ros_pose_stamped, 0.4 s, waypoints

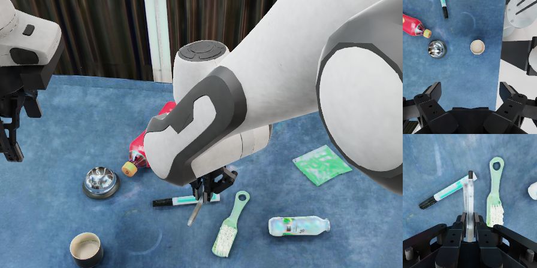R 396 -5 101, -3 -1 -100, -32 -95 2, 10. L 330 260 314, -1 0 -100, -100 -3 1, 85. Camera -114 -40 815, 68 5 -73, 7 -100 0
right_pose: {position: {x: 0.3957, y: -0.0054, z: 0.1011}, orientation: {x: 0.987, y: -0.162, z: -0.016, w: 0.007}}
right_gripper: {position: 0.0099}
left_pose: {position: {x: 0.3302, y: 0.2598, z: 0.3143}, orientation: {x: 0.716, y: -0.698, z: -0.002, w: 0.005}}
left_gripper: {position: 0.0849}

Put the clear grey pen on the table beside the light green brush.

right_pose: {position: {x: 0.3414, y: 0.0210, z: 0.0972}, orientation: {x: 0.985, y: -0.171, z: -0.002, w: -0.002}}
right_gripper: {position: 0.0000}
